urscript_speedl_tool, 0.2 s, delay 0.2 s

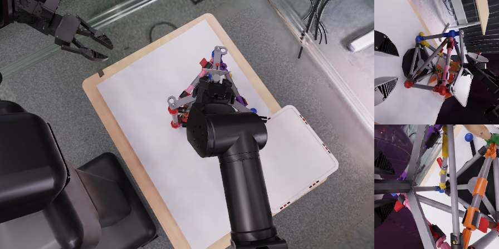R 78 804 327, 12 76 63, -98 1 17, 37. L -237 831 435, 84 45 -30, -33 0 -94, 31. Camera 1102, 0 97 25, 100 0 0

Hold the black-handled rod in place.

speedl(in_tool([-0.001, -0.002, -0.160, 0.01, -0.01, 0.00]), a=5) # right
rq_move(151) # right
speedl(in_tool([0.000, 0.000, 0.000, 0.00, 0.00, 0.00]), a=5) # left
rq_move(168) # left
